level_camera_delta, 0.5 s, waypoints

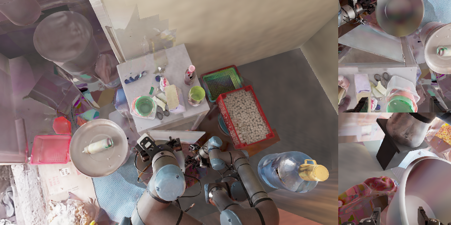R 146 1455 8, -47 74 -47, -88 -40 25, 57. L -37 797 96, -14 88 45, -96 0 -29, 88. Camera 1705, 0 96 26, 100 0 0

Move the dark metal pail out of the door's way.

R487497497502498496501
